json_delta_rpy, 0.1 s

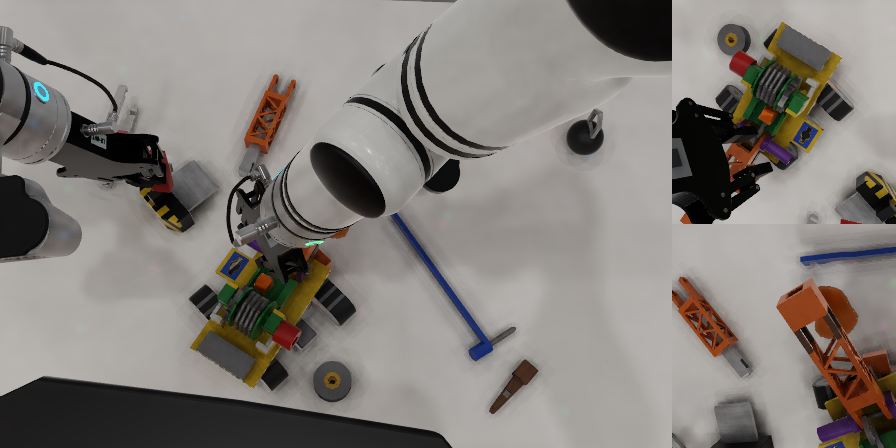R 335 27 135, 20 29 -94, -85 -43 -32, 29. L 380 120 196, 19 -30 -93, 7 95 -29, 13. Camera 97 -34 756, 38 -2 -93, -4 -100 0

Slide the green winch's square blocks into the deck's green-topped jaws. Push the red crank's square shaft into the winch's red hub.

{"right": {"position": {"x": 4.5, "y": 1.6, "z": 2.6}, "rotation": {"roll": 5.7, "pitch": -0.2, "yaw": -5.6}, "grip": 0.43}, "left": {"position": {"x": 2.7, "y": -1.9, "z": -6.3}, "rotation": {"roll": 1.6, "pitch": 4.0, "yaw": 8.5}, "grip": 0.00}}
